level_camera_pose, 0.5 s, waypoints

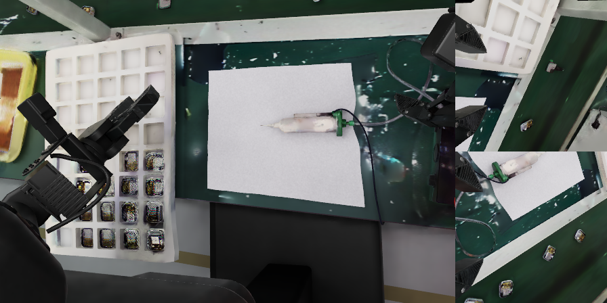R 102 564 163, -41 82 40, 54 -13 83, 87. L -375 602 163, 20 66 73, 90 -42 13, 73. Camera 717, -32 95 8, 95 32 0
R526641291459582540554487583087 L406651291520566573590458513073

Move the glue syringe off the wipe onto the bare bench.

R512647285461589524534490594080 L413652286523579556593465511064
